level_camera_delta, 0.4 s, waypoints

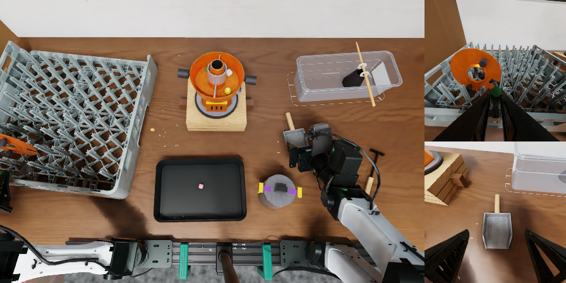R 273 720 247, -15 62 77, 98 0 19, 89. L -554 650 137, 11 23 97, 99 -2 -11, 14. Camera 789, 0 94 33, 100 0 0

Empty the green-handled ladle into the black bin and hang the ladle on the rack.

R500500500500500500501 L497495498496500503486
